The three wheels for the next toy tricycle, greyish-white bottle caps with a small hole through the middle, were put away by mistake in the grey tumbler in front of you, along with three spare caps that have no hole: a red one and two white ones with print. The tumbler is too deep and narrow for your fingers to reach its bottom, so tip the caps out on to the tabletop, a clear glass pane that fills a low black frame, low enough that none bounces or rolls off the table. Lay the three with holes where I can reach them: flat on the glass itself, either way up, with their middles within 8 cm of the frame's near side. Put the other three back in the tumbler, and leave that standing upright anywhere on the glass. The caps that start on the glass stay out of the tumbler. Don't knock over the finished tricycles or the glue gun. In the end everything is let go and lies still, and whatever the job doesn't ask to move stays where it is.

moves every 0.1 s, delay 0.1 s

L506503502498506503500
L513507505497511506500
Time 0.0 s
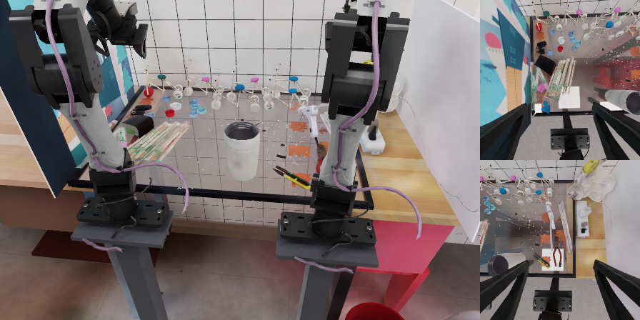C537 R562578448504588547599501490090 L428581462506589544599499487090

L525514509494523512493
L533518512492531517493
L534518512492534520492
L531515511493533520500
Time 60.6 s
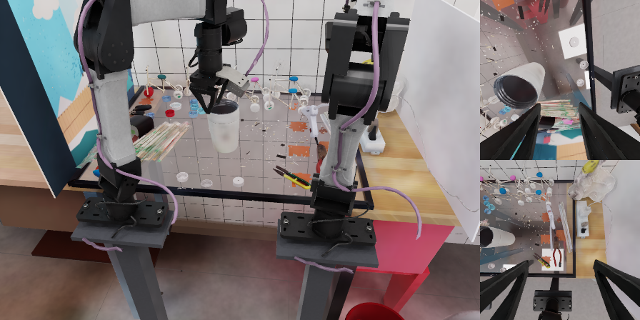C537 R562578448504588547599501490090 L480610447498600497465497406052

hold
hold
hold
hold
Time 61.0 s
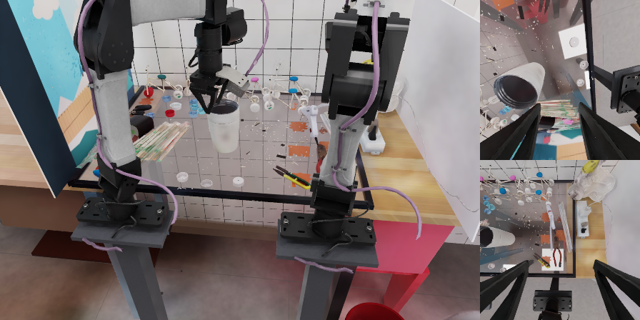C537 R562578448504588547599501490090 L480610447498600497465497406052

hold
hold
hold
hold
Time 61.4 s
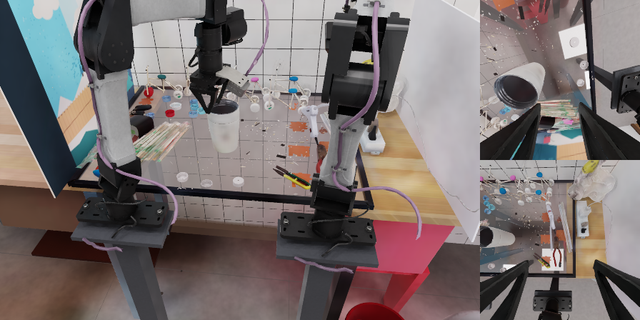C537 R562578448504588547599501490090 L480610447498600497465497406052

done
